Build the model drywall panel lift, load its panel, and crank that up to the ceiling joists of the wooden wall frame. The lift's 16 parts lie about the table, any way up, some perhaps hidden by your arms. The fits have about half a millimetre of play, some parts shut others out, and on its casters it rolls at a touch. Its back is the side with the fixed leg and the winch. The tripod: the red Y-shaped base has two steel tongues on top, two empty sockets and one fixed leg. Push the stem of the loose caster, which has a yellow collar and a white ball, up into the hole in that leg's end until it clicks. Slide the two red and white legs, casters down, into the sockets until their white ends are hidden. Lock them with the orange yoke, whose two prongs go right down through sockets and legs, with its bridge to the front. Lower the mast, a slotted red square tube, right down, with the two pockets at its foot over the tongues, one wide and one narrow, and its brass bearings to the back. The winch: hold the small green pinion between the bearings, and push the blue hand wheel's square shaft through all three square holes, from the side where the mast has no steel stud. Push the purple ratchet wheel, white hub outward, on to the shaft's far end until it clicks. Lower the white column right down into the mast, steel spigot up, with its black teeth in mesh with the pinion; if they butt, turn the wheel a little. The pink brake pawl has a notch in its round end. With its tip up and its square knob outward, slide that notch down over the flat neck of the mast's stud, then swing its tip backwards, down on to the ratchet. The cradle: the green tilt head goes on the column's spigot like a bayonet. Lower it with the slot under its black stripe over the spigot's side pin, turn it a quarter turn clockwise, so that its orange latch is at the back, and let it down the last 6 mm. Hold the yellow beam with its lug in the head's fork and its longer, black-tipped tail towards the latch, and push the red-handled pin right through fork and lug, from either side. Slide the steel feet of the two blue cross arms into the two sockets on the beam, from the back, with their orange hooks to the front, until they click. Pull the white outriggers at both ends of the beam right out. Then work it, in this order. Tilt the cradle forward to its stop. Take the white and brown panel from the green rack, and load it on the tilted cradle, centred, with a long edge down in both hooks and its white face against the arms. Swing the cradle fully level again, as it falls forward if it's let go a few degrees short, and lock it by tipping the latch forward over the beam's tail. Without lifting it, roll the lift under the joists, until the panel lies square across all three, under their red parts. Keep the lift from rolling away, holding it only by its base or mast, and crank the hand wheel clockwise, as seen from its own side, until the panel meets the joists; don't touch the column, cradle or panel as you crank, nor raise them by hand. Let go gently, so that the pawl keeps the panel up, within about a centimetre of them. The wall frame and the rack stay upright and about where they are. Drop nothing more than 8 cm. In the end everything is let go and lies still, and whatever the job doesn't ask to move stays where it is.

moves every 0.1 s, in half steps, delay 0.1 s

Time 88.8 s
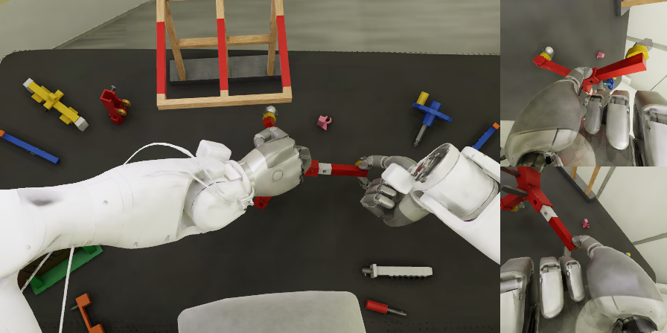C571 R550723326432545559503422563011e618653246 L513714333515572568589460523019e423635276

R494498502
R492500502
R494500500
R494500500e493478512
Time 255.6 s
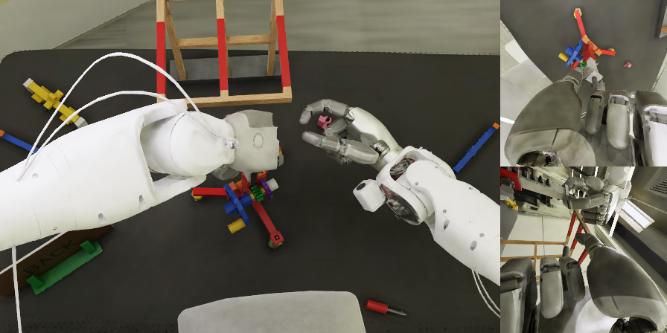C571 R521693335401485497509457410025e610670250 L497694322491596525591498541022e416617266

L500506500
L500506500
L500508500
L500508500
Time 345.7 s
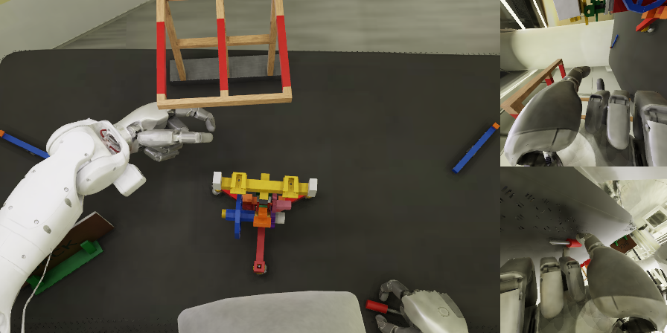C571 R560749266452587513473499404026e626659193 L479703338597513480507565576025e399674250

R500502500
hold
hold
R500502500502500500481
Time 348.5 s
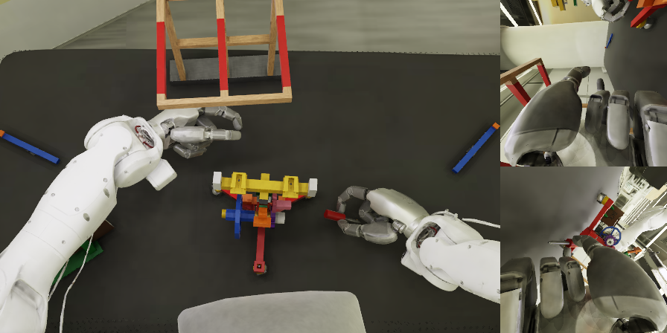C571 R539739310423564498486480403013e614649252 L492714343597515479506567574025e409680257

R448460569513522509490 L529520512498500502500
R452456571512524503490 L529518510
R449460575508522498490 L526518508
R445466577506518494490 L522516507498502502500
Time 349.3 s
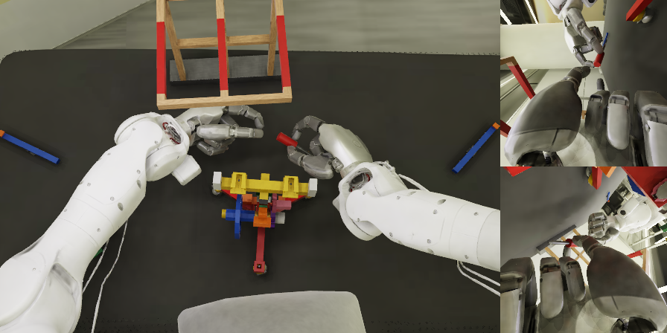C571 R517724342427563527459491409013e596649267 L501721346596516478505569572025e420682263

hold
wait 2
L508502498
L514504497
L516504497
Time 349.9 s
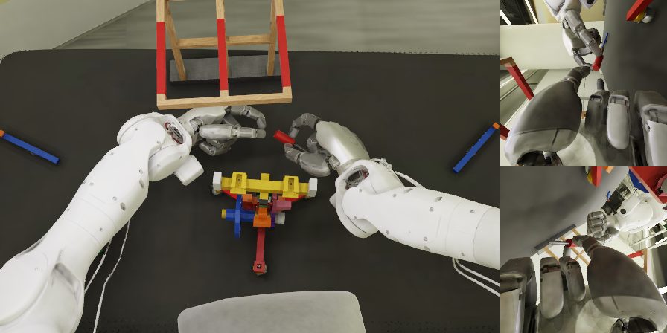C571 R516724342428563527459491409013e595649268 L503722346596516478505569572025e420683263

L514504497500502498500
L512504497
L510502497
L510502499
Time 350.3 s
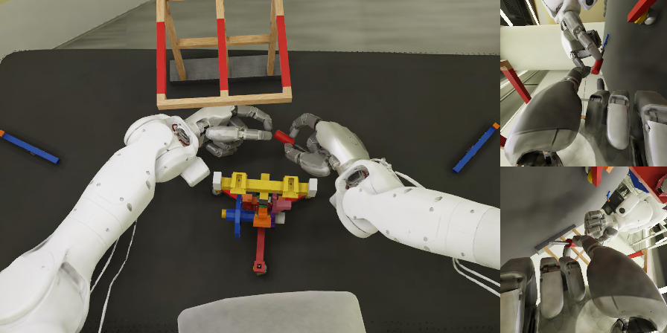C571 R516724342428563527459491409013e595649268 L505722346596515477506569572025e422683264

L510504499
L508504498
L506502498
L506502498
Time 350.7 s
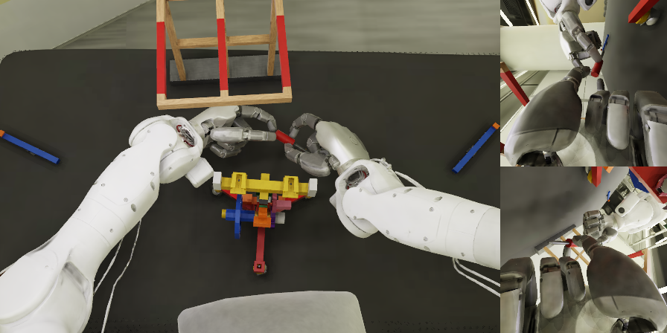C571 R516724342428563527459491409013e595649268 L507723345596515477506569572025e423684264

L508504496
L508504496
L506502498
L506500498
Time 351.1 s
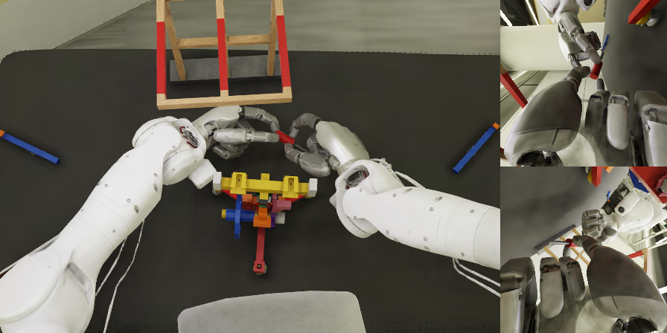C571 R516724342428563527459491409013e595649268 L509723345596515477506569572025e424684264

L506502498
L508502498
L508502498
L506502498
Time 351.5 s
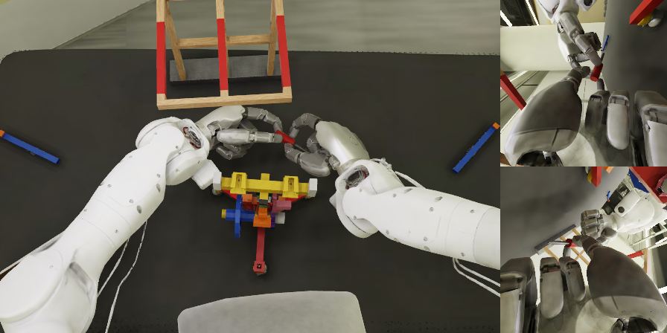C571 R516724342428563527459491409013e595649268 L510723345596515477506569572025e424684264

L504502498
L502502498498502500488
L500502500498502500488
hold
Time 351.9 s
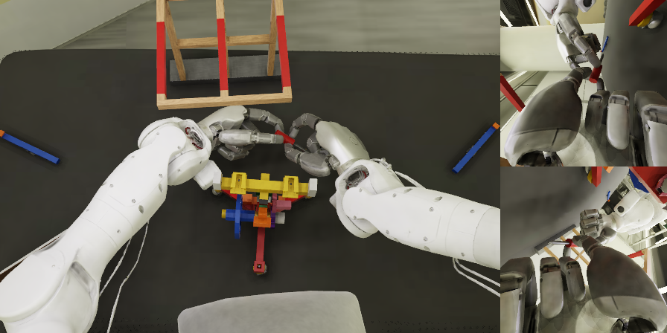C571 R516724342428563527459491409013e595649268 L511724344596515476507569572018e425685264

hold
hold
hold
L500500500500500500486
L500500500500500500486
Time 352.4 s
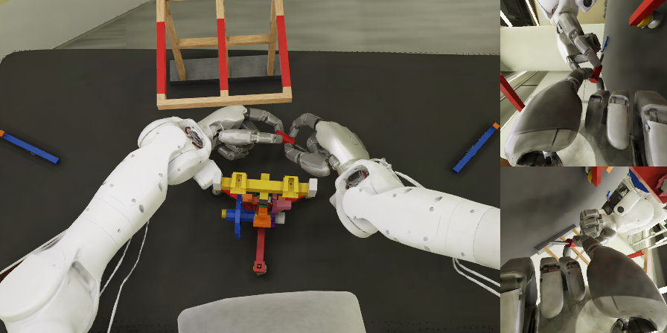C571 R516724342428563527459491409013e595649268 L511724345596515476507569572015e425684264

L500500500500500500489
L500500500500500500489
L500500500500500500489
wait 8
R500500500500500500518
R500500500500500500518
R500500500500500500513
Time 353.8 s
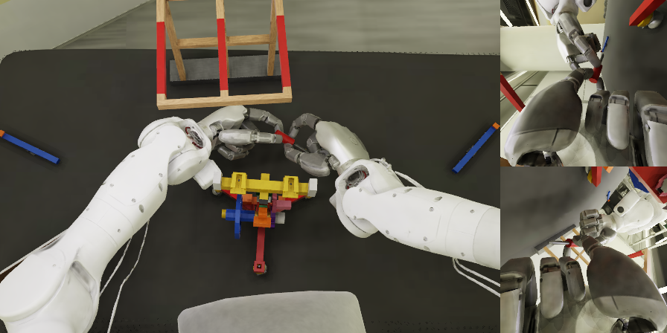C571 R516724342428563527459491409018e595649268 L511724345596515476507569572014e425684264

hold
hold
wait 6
R512490495
R525478489
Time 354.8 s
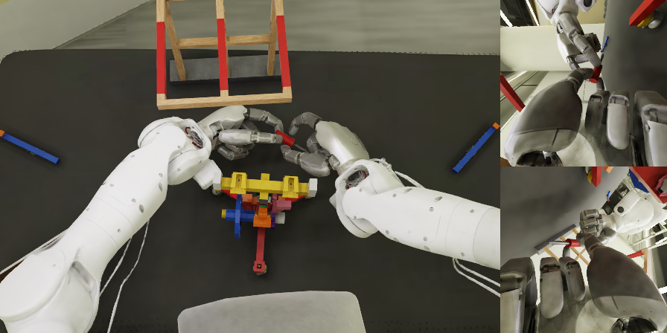C571 R517723342427563527459491409025e596648268 L511724345596515476507569572014e425684264

R531474492
R531474490
R518484495
R506494500
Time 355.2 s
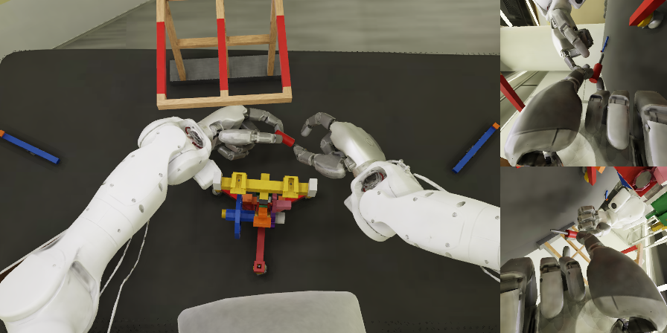C571 R522719340427563527459491409025e601644264 L511724345596515476507569572014e425684264

hold
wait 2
R521478509507484486500 L495478482510504497490
R543454517514466471500 L490456463520508493490
R549444515518462467500 L474456470516506495490
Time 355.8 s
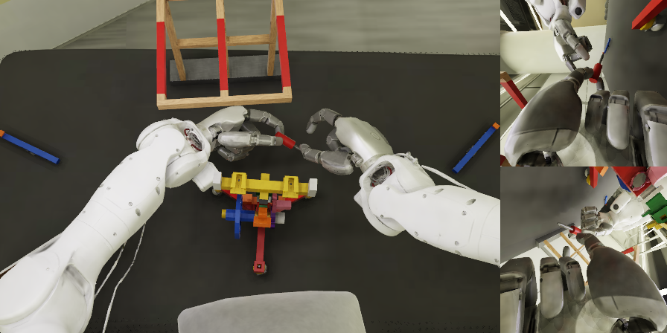C571 R524717340429566524463494407025e602642263 L511721343596515475509567574014e423684263

R546448507520462467500 L463460480510504497490
R540454494522464467500 L448466493504500498490
R537458484522466467500 L436472502498496498490
R528458472520464467500 L424478505492492500490
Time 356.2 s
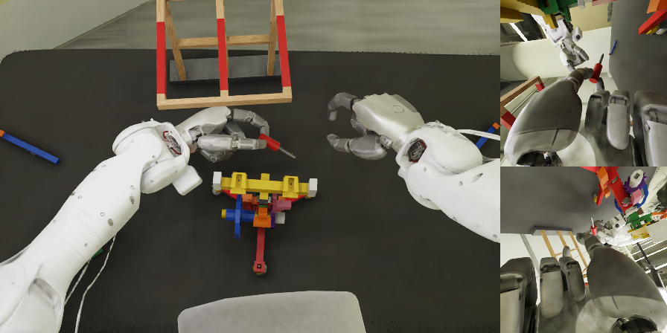C571 R535705341445582516497517401026e605629258 L502712338596514474513560579014e412681258

R522458461522464467500 L418484505488488499490
R513458455522464469500 L414486493486484499490
R505458448520462471500 L417488481484482499490
R493454445518458473500 L424492465486480497490
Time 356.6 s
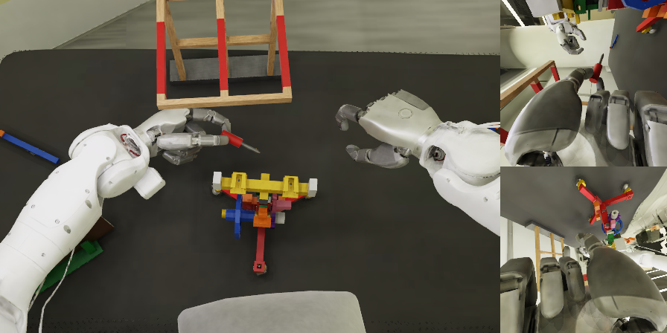C571 R539697333460590516526528407026e607620252 L486708338598511481507566575014e403678252

R483452443516456473500 L433492448490480495490
R473454444516456475500 L446492431496482492490
R465454446515454479500 L459492417503482490490
R455462449515454479500 L477496412509482487490
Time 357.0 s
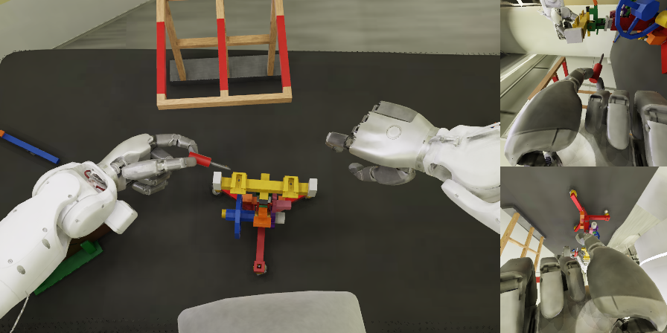C571 R535686319474595517564530429026e606609245 L472705325600504496500571571014e389670236

R447470453515454477500 L491496413515486485490
R438484458518456475500e471478512 L503500426523490483490
R430494464520456475500e463482522 L514500439531492482490
R426512467520460473500 L522504465537496480490
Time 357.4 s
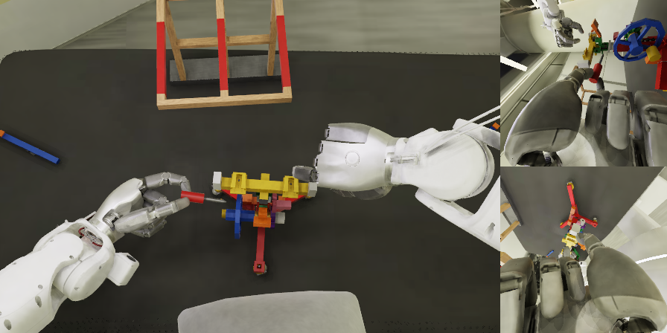C571 R522681309485596523588523459026e600603246 L471704308599491506500559581014e384665226

R424528469524464469500 L527506490541500480490
R422540471526468466500 L531508514545504481490
R421548475526470464500 L532512532547506481490
R455530485513484479500e446498525 L521504519525504487490
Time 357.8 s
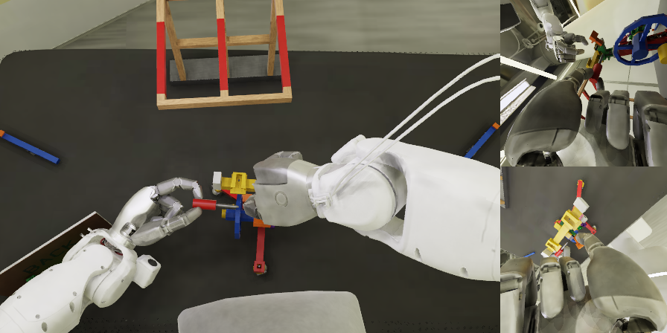C571 R506688303500592539599505487026e585597252 L476706308597476499508528596014e389677228

R488508493502496496500e497508510 L506502502
hold
hold
hold
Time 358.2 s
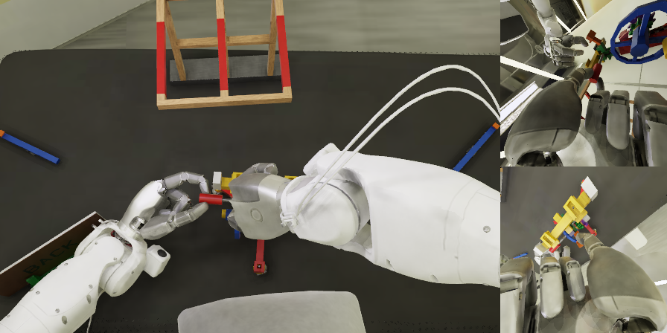C571 R502690302504591542600500492026e579597255 L478706309596473497510522597014e394685228

hold
R500508504
R502514506
R502516506
R500514506
R500512506
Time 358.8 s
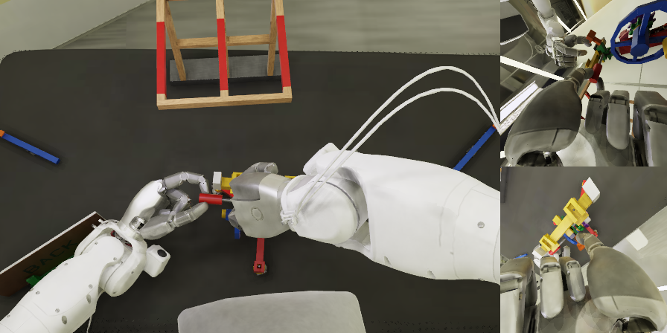C571 R502693303503591542600500492026e578598256 L478706309596473497510522597014e394685228

R500510504
R500510504
R502510504
R502510502500500498500
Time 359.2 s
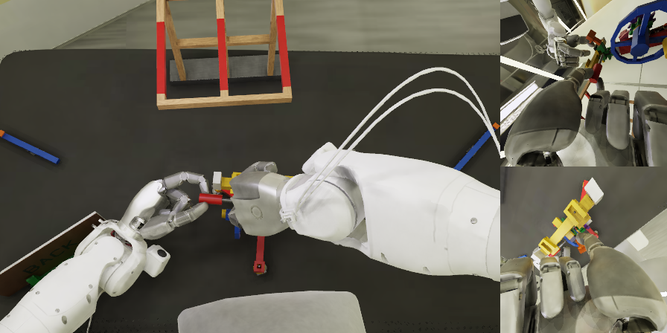C571 R502695304503591542600500492026e577599258 L478706309596473497510522597014e394685228

R500508502
R500506504
R500506504
R500508502
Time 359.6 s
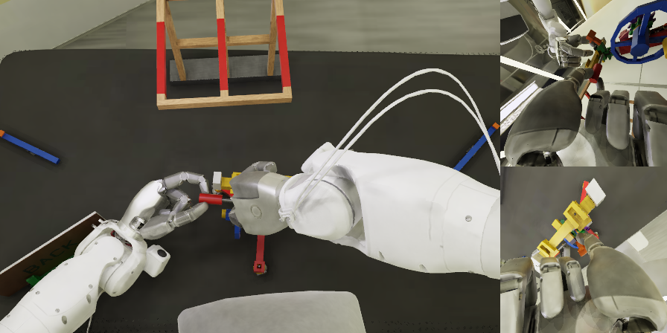C571 R502696304504591542600499492026e577600259 L478706309596473497510522597014e394685228

R500508502
R500506504
R502506504
R502508502
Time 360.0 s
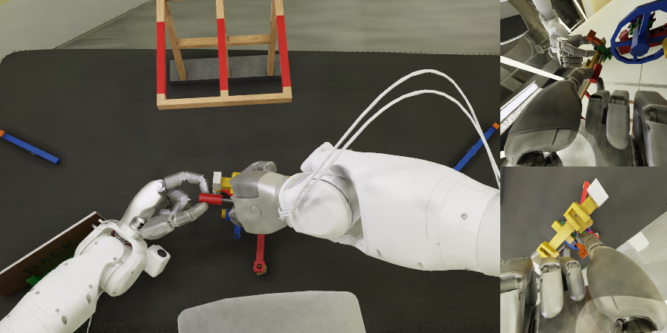C571 R502698305504591542600499492026e576600260 L478706309596473497510522597014e394685228

R500508502
R500506502
R500506502
R500504502498502500485
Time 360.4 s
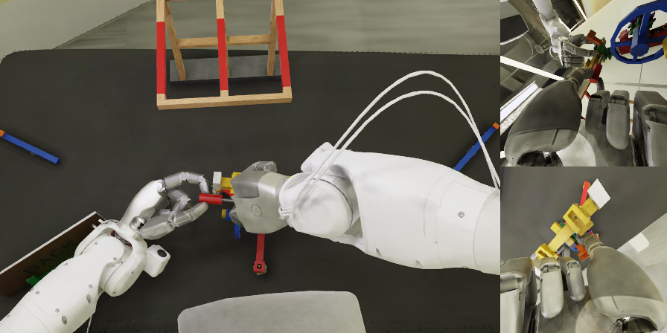C571 R502699305504591542600499492026e576601260 L478706309596473497510522597014e394685228

R500500500498502500485
R500500500500500500495
hold
hold
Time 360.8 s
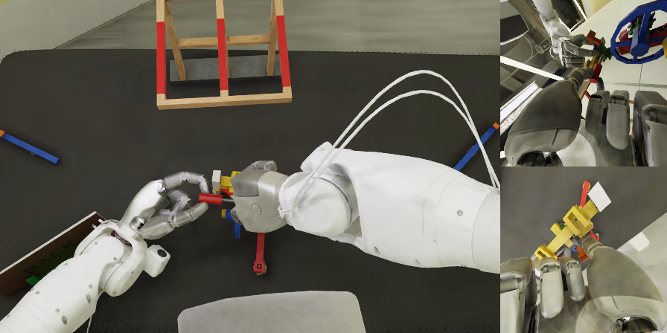C571 R502699306504591542600499491013e576601261 L478706309596473497510522597014e394685228

hold
R500500500500500500488
R500500500500500500488
R500500500500500500492
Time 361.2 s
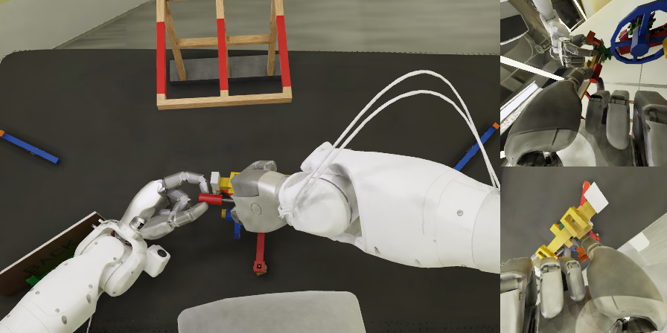C571 R502699306504591542600499491011e576601261 L478706309596473497510522597014e394685228

R500500500500500500492
R500500500500500500492
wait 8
R500500498506500502492
R500502498510500507492
R502502500510500507492
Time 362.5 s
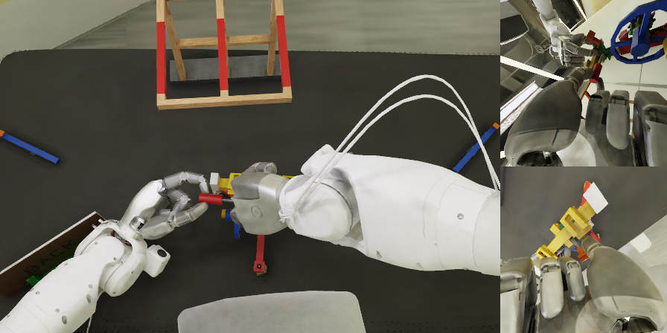C571 R502700305504590543600500491011e576601260 L478706309596473497510522597014e394685228

R500502498510502507492
R500500498506502504492
hold
hold
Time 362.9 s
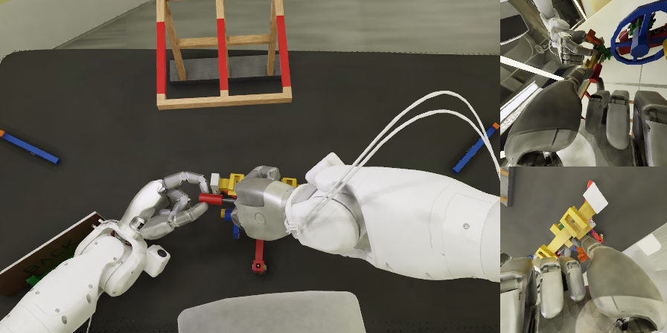C571 R502700305500587549599506491011e578601260 L478706309596473497510522597014e394685229

hold
L511482521
L523464544500502498490
L514476527
L504494506e506512494
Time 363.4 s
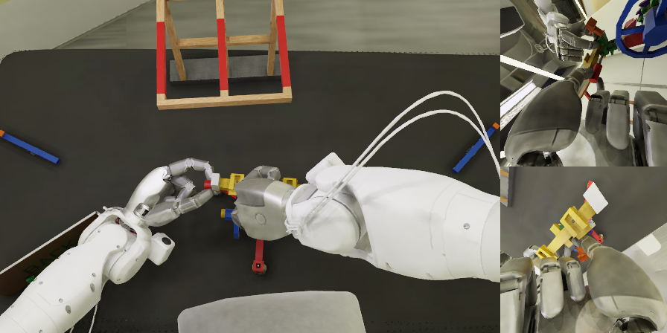C571 R502700305500587549599506490011e578601260 L481702314596472496511522597014e396686231

Le504510492
hold
hold
hold
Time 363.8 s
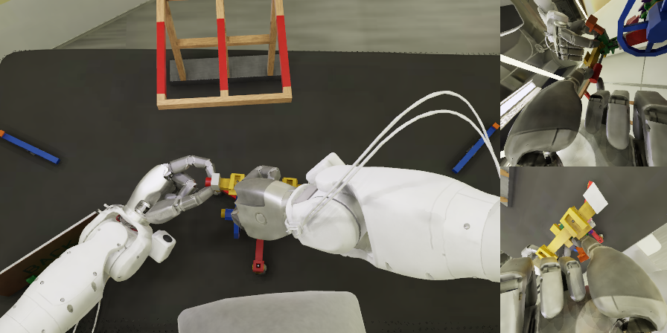C571 R502700305500587549599506490011e578601260 L481702314596472496511522597014e397687230

hold
hold
R500502498506498500492
R500504496512498501492
R500504498506500500492
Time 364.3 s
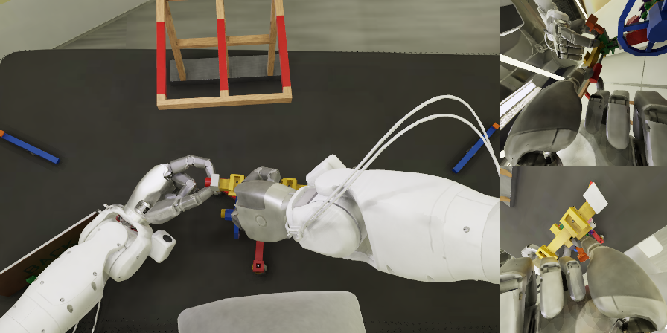C571 R502700305499585552599506491011e578601260 L481702314596472496511522597014e397687230

hold
hold
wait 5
L502502498500500498490
L504504496498500496490
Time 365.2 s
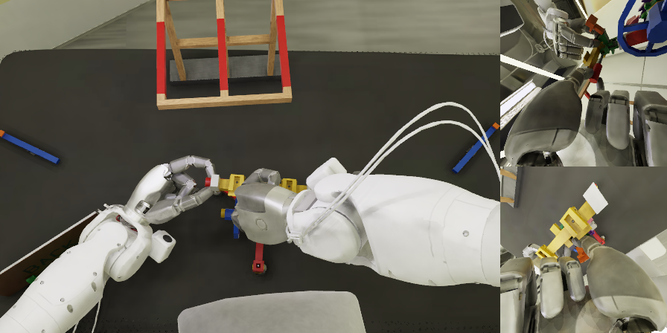C571 R502700305499584554599507492011e578601260 L481702314596472496511522597014e397687230

L504502496
L504500498e513522483
L506500498e517528481
L508502496
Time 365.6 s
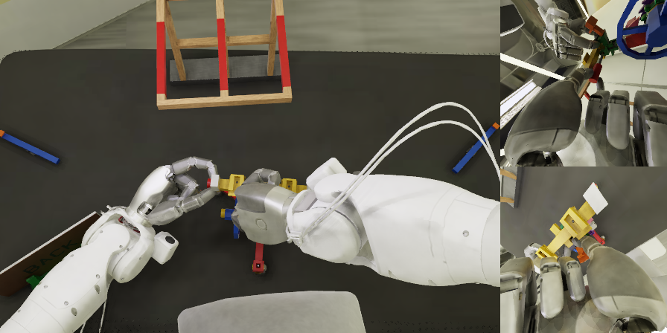C571 R502700305499584554599507492011e578601260 L482702314596471496511523597014e398690229

L506500498
L506500498
L506500498e515520487
Le513518487
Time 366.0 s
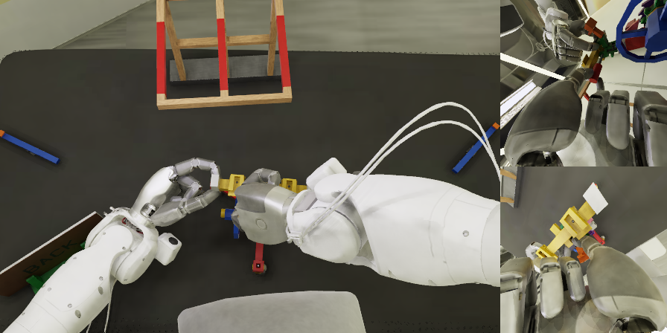C571 R502700305499584554599507492011e578601260 L483702314595470496511523597014e400692227

hold
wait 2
L504500498
L508500498
L510500499
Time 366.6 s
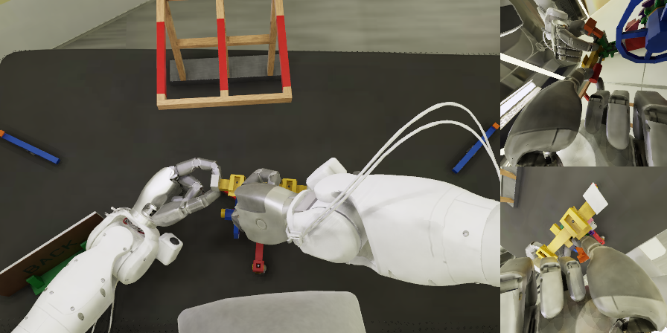C571 R502700305499584554599507492011e578601260 L484702314595470496511523597014e401693226

L508500498e517518489
L506500498e519522485
L508500498
L508500498
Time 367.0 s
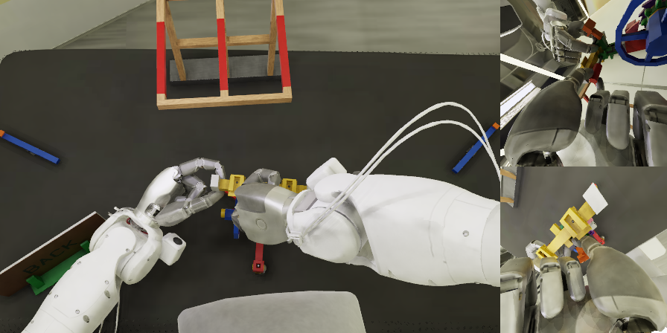C571 R502700305499584554599507492011e578601260 L485702314595470496511523597014e404696224

L508500498
L510500497e514514493
L500500500
L500500500
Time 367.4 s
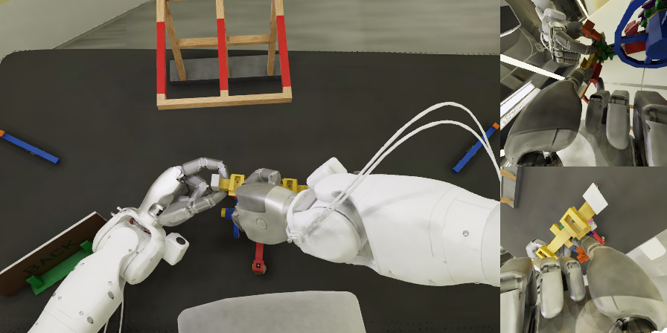C571 R502700305499584554599507492011e578601260 L486702314595470497511523597014e405698223

hold
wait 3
L500498500500498502490
hold
hold
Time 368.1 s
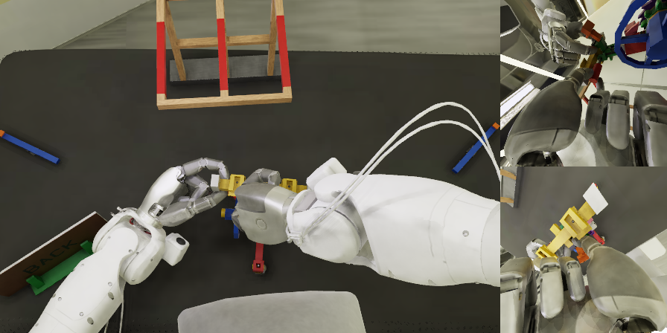C571 R502700305499584554599507492011e578601260 L486702314596471497510523597014e405698223

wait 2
L502498500
L506498500
L508500500
L506500500
L506500500e513512491
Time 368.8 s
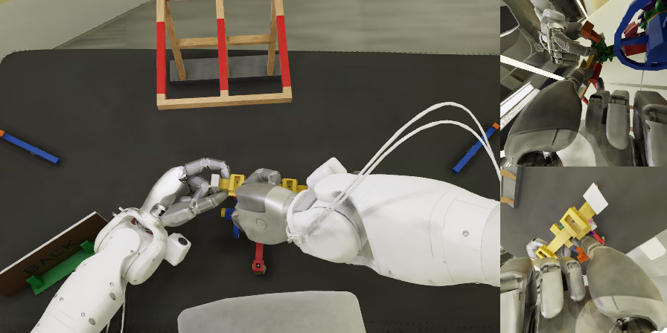C571 R502700305499584554599507491011e578601260 L487702314596471497510523597014e406699223

L508500498e517516489
L508500498
L506498500
L506498500
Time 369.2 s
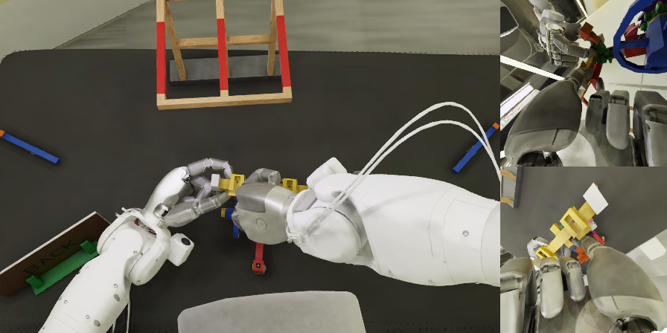C571 R502700305499584554599506491011e578601260 L489702314596471497510523597014e408701222

L508500498
L510500499
L508498498e514512493
R498502496 L500500500
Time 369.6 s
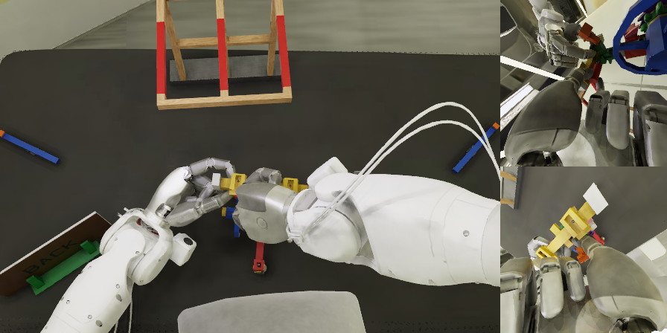C571 R503700306500584554599506491011e578601260 L490702314596471498509523597014e408701222

R498502496
R498502496
R498502496
R498502496
R498502496 L502498500
R498502496 L502498500502500502490
hold
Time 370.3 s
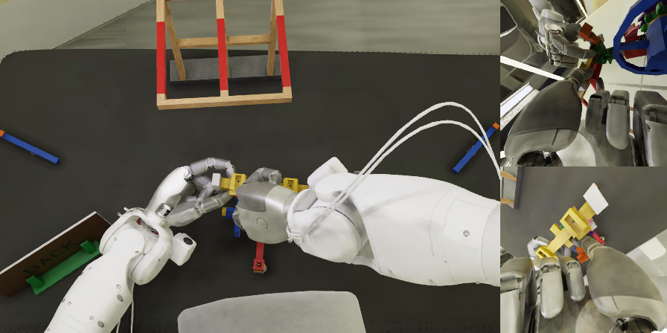C571 R503700305500584554599506491011e578601260 L490702314596471497510523597014e410702221

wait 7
L504500500
L506500500
R498502496 L508498498
R498502496 L500500500
